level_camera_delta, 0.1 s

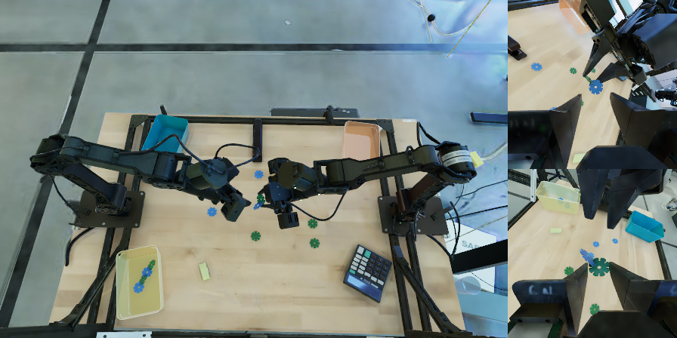R 30 842 294, -71 70 4, -17 -22 96, 32. L -31 798 276, 71 70 -2, 48 -50 -73, 42. Camera 1027, 0 91 42, 100 0 0

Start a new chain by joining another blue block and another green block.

R500501500459538501495 L500500500500500500499
